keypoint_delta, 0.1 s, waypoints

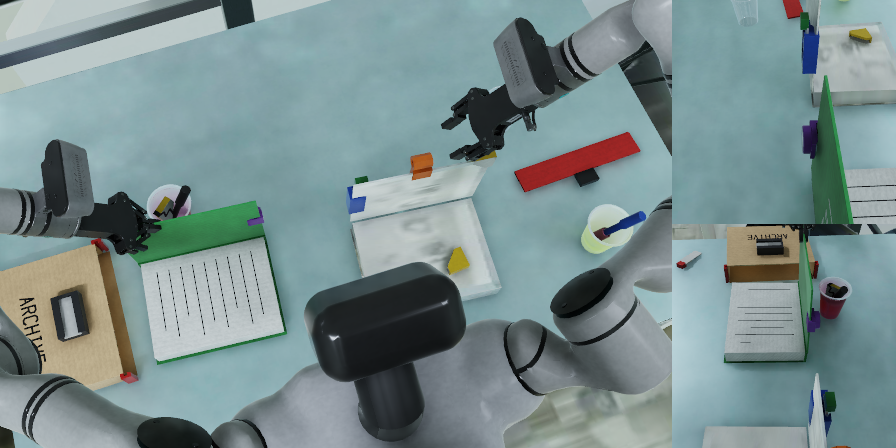R 168 887 469, -57 82 -8, -21 -6 98, 42. L -271 995 378, 62 76 20, 23 7 -97, 3. Camera 1194, 0 93 36, 100 0 0

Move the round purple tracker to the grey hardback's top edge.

R371547478501501496499499505 L499500500500500502502501494
